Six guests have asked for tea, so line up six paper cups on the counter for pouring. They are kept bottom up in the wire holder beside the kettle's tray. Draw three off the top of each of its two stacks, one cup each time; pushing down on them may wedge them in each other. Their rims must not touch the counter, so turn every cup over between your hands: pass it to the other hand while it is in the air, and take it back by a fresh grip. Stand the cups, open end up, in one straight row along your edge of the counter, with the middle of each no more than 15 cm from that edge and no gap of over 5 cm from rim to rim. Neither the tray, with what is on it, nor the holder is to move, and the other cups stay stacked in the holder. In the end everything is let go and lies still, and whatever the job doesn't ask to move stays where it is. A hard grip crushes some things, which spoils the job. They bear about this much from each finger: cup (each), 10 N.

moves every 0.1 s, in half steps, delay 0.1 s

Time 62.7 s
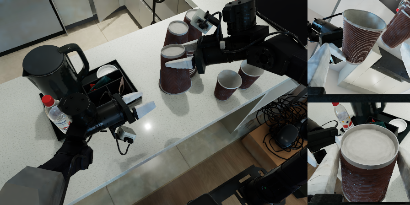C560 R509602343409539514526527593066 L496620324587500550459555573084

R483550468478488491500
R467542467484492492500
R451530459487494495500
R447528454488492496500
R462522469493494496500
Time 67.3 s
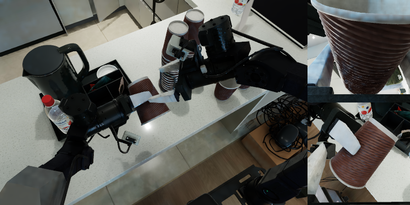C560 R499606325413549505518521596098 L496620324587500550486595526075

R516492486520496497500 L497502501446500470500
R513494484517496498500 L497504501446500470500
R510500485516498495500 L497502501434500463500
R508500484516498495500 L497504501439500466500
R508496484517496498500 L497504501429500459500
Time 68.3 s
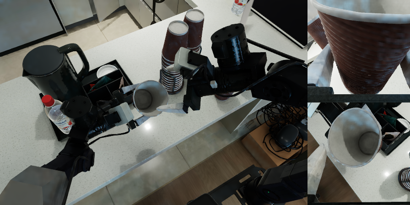C560 R503604320416551517515492598098 L496620324587500550547533418075

R502500496 L501500498446500470500
L501498498473500483500
L501496498494502495500
hold
hold
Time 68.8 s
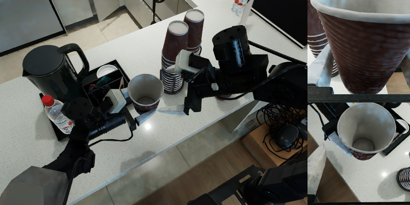C560 R504604320416551518515491598098 L496620324587500550550507414075

hold
R492512503
R484524505499498502500
R467542508
R454554510494498499500
R452548509495498497500
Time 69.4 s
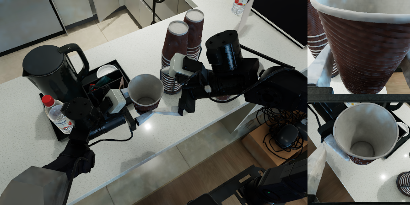C560 R498609321415549517514490599098 L496620324587499550549507413075

R458538507
R470520505498500499495
R483512502498500499495
R492506503499502502495
R496502500499502502495
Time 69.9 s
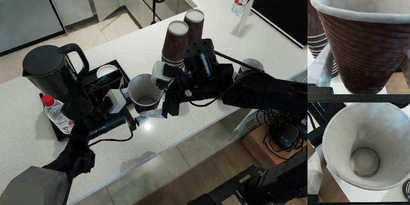C560 R492614322415551516513491599094 L496620324587499549549507413075

R500502500498500499495
R500502500498500499495
R500502500498500499495
R500500500500500500495
R500500500500500500495
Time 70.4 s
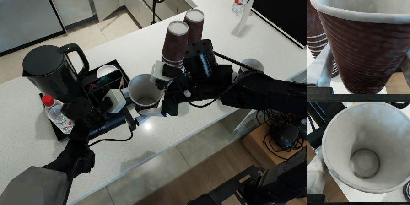C560 R492614323415551517514491599085 L496620324587499549549507413075

R500500500500500500495
R500500500500500500495
hold
hold
hold
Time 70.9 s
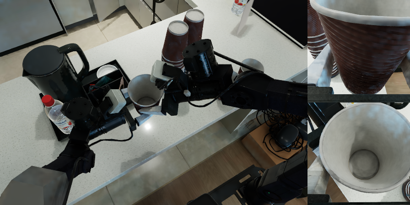C560 R492614323415550517514491599081 L496620324587499549549507413075

L498500499500498500514
R503500499 L498500499500498500512
R514500507499502502500 L499500497499500502508
R524500515499506502500
R546500528500512500500
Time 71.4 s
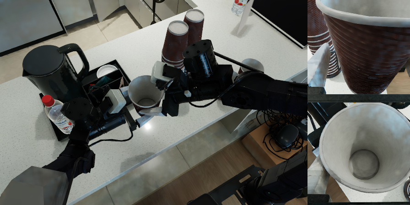C560 R493615323415551516514492599081 L496620324587500550550506413084

R561496539500516500500
R570502543499522502500
R570512543499526502500
R564518538499526502500
R560530536499530502500
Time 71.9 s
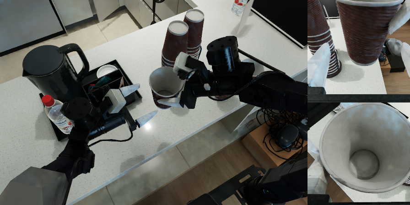C560 R506616331418551528529494596081 L496620324587500550550506413084

R558540535498534499500
R543538525498526499500
R542538524498526499500
R547542531499532502500
R542536524500526500500
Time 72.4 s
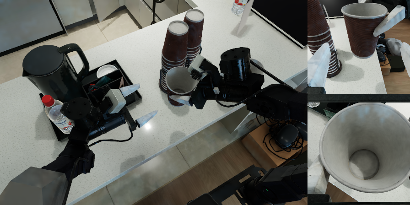C560 R517625338427551545550496586081 L496620324587500550550507413085

R542540524498524499500
R548542529499530502500
R542536524498526499500
R541540521498526499500
R546544528499532502500
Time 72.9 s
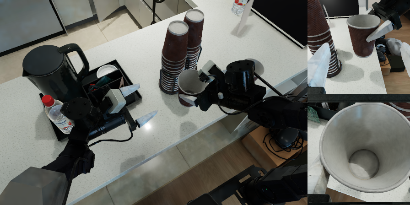C560 R527634343438551559567497574081 L496620324587500550550507413085

R540542523498526499500
R541546521496524498500
R549544528497530501500
R543540522498526499500
R534550518496522498500
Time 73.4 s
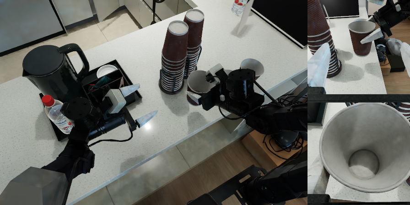C560 R536644349452552571582499557081 L496620324587500550550507413085

R529554517498520499500
R532560517496518498500
R526546511498514499500
R517536507500510500500
R510532503
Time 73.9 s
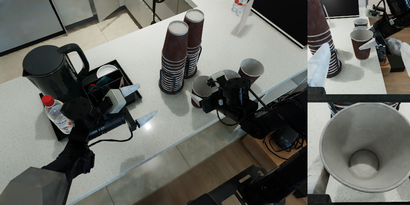C560 R541655353461553575589500546081 L496620324587500550550507413085

R508532502
R508526502
R506520501
R506518501
R505516503
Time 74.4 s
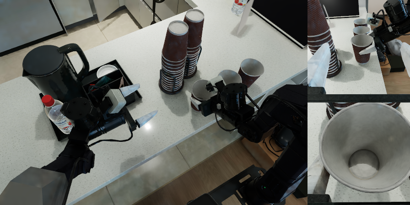C560 R542661353462553576589500545081 L496620324587500550550507413085

R505516503
R505514503
R506510501
R506504501
R506500501
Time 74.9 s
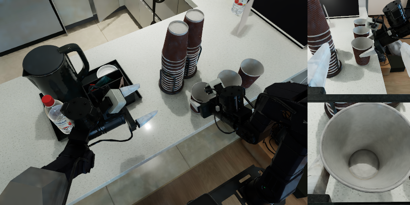C560 R542664353462553576589500545081 L496620324587500550550507413085

R505498503
R505498503
R505498503
R505498503
R504498502
hold
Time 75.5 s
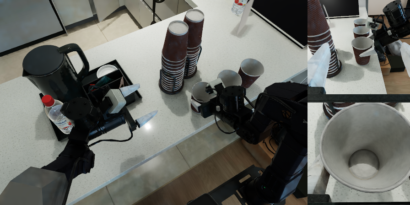C560 R542664353462553576589500545081 L496620324587500550550507413085

hold
hold
R500498500500500500518
R500498500500500500518
R505488491500500500511
R510482480
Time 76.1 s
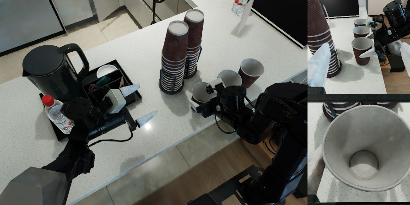C560 R543664353463553576590500544097 L496620324587500550550507413085

R516464465
R520454454
R504422475508492506495
R486398502516484513495
R467386533523480516495
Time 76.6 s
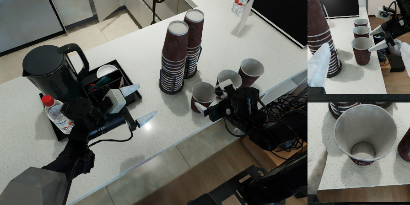C560 R545653346460552575588500547095 L496620324587500550550507413085

R463388549524482515495
R461396554522480514495
R460396556519480515495
R462396557519482515495
R460398556519482512495
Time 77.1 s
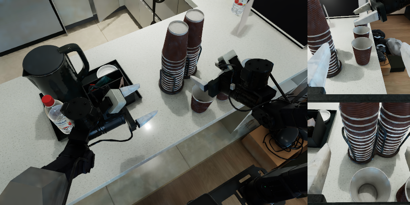C560 R536627357441532574579502562087 L496620324587500550550507413085

R466412548517484511500
R470426541513488509500
R481452528509492505500
R485466519505492503500
R493484510
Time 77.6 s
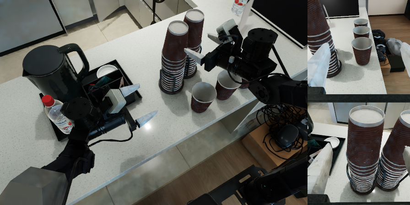C560 R529609366431518570571500570083 L496620324587500550550507413085

R497494505
hold
hold
hold
hold
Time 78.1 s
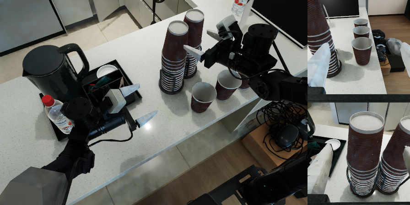C560 R529608367430518569571500571083 L496620324587500550550507413085

hold
R490506511
R480510521500502500500
R463518537
R452520545502502501500
R450518544
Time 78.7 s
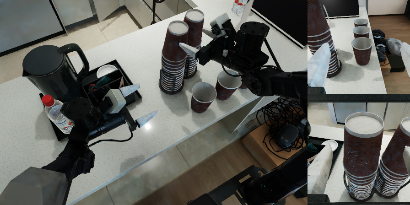C560 R525610372432518571572499570083 L496620324587500550550507413085

R455516540
R464506531499500502495
R472502524501500503495
R481500515501500503495
R486502509500500500495
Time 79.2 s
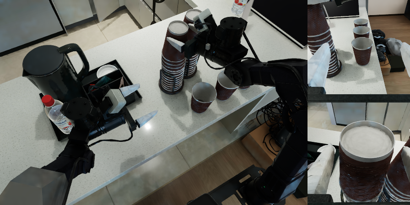C560 R517614380432518571572500570079 L496620324587500550550507413085

R492498503500502500495
R496498500502502501495
R496500498499500502495
R496500498499500502495
R496500498500500500495
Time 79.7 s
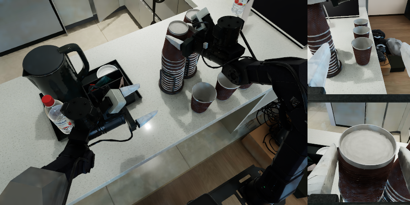C560 R516613381432517571572499569070 L496620324587500550550507413085

R496500498500500500495
R498500499500500500495
hold
hold
hold
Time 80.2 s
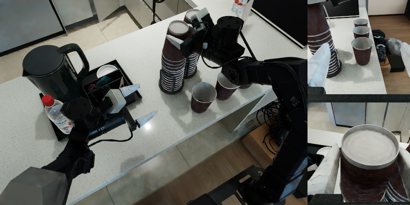C560 R516613381432517571572500569066 L496620324587500550550507413085

R500488500
R500476500
R500444500
R502412501
R502382501
R504370500505500503500
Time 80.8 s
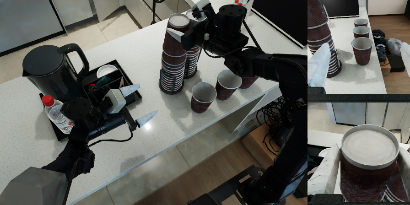C560 R515602382432520571572500569066 L496620324587500550550507413085

R504392500
R504414500
R503456499
R502484501
hold
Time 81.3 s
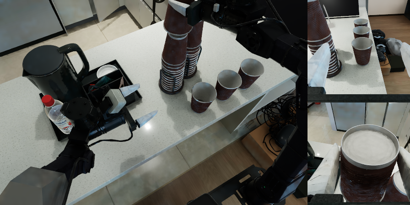C560 R516585381432517571572499569066 L496620324587500550550507413085

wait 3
R499498488500494500500 L500500500523500512500
R494498477500490500500 L500500500544500523500
R491498457500482500500 L499502502570500539500
R488494440502476501500 L499502502589500551500
R488494428502472501500 L498502504583500548500
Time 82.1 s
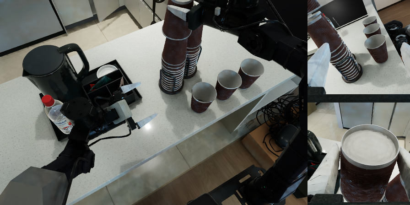C560 R514586375425518563564501577066 L496620323587499549540559430085

R484494422502468501500 L496502503574500543500
R484494431500472500500 L496502503561500534500
R485506434496474498500 L496504503563500535500
R483518428491472495500 L496502503573498542500
R488520437488476496500 L496502503559498533500
